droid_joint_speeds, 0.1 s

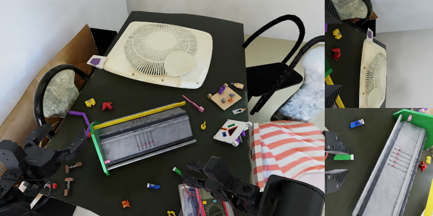R joints 10 -23 19 -158 -25 86 0, 326 -39 68, 52 50 -69, 69 -72 1, 31. L joints 4 14 34 -143 9 62 -43, 482 338 230, 92 -27 -27, -28 -96 -1, 108. Camera 142 78 750, 57 -8 -82, -13 -99 0

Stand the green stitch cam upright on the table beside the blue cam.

[0.00, 0.02, 0.10, 0.05, 0.01, -0.03, -0.07, 0.71, 0.00, 0.00, 0.00, 0.00, 0.00, 0.00, 0.00, 0.00]
